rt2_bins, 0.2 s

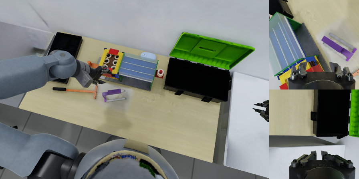R 394 -477 271, 34 0 -94, 94 1 34, 14. L 395 229 172, 29 -34 -89, -76 48 -44, 63. Camera 124 8 948, 30 8 -95, 25 -97 0

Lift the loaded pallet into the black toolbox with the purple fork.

0 128 128 128 128 128 128 220 117 127 121 107 138 147 101
